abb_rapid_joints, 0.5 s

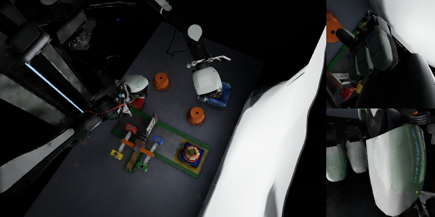R joints -13 -91 59 29 -16 -113, 286 140 107, -42 10 -90, -16 -99 -4, 11, tips 34 90 70, 35 54 75, 22 75 8, 38 73 -4, 53 71 -16. L joints 15 -56 90 100 -33 -6, 550 290 142, -4 -4 -100, 67 -74 0, 30, tips 27 -101 79, 26 -45 81, 19 -74 16, 35 -73 4, 52 -73 -8. Camera 571 -108 850, -18 32 -93, 87 49 0
T_ROB_R: MoveAbsJ [-12.7,-91.4,58.7,29.3,-15.6,-112.8], vmax, fine, tool0;
T_ROB_R: g_MoveTo 11.0;
T_ROB_R: Set_thumb [34.3,89.8,70.2];
T_ROB_R: Set_index [34.6,53.8,74.6];
T_ROB_R: Set_middle [21.8,75.0,8.3];
T_ROB_R: Set_ring [38.1,72.7,-4.3];
T_ROB_R: Set_little [53.3,70.7,-16.2];
T_ROB_L: MoveAbsJ [15.3,-56.4,90.4,99.6,-32.7,-6.0], vmax, fine, tool0;
T_ROB_L: g_MoveTo 29.7;
T_ROB_L: Set_thumb [26.8,-100.9,79.0];
T_ROB_L: Set_index [26.1,-45.0,81.1];
T_ROB_L: Set_middle [19.0,-73.7,16.0];
T_ROB_L: Set_ring [35.5,-73.3,4.2];
T_ROB_L: Set_little [51.6,-73.1,-7.6];

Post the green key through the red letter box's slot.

T_ROB_R: MoveAbsJ [-16.8,-93.6,62.1,41.2,-15.2,-127.4], vmax, fine, tool0;
T_ROB_R: g_MoveTo 0.6;
T_ROB_R: Set_thumb [34.3,89.9,70.3];
T_ROB_R: Set_index [34.6,53.7,74.6];
T_ROB_L: g_MoveTo 34.2;
T_ROB_L: Set_thumb [26.8,-100.5,79.0];
T_ROB_L: Set_index [26.2,-45.5,80.9];
